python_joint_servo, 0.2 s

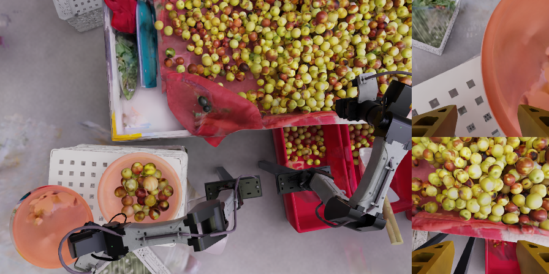R joints -29 76 80 -74 -13 -28, 261 -233 355, 41 5 -91, 4 -100 -3, 50. L joints 94 107 92 -41 -12 -49, -70 614 290, -26 53 -81, 59 75 30, 49. Camera 204 241 1312, 1 -3 -100, -13 -99 2
right.servo_j([-0.504, 1.319, 1.396, -1.298, -0.228, -0.487])
right.gripper.move(0.050)
left.servo_j([1.632, 1.870, 1.598, -0.708, -0.217, -0.862])
left.gripper.move(0.049)

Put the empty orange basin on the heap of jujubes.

right.servo_j([-0.640, 1.355, 1.466, -1.318, -0.322, -0.670])
left.servo_j([1.632, 1.901, 1.639, -0.707, -0.281, -0.905])
left.gripper.move(0.050)
